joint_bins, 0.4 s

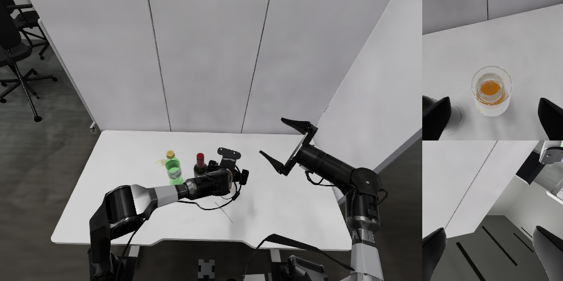R joints -17 58 -59 85 68 62, 263 -185 466, 64 77 -2, -65 52 -55, 99. L joints -65 112 -89 46 46 -71, 327 -85 201, 67 -21 -71, -30 -95 1, 98. Camera -120 -18 898, 65 1 -76, 3 -100 1

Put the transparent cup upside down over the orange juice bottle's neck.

128 128 128 128 128 128 255 114 105 125 120 154 137 255
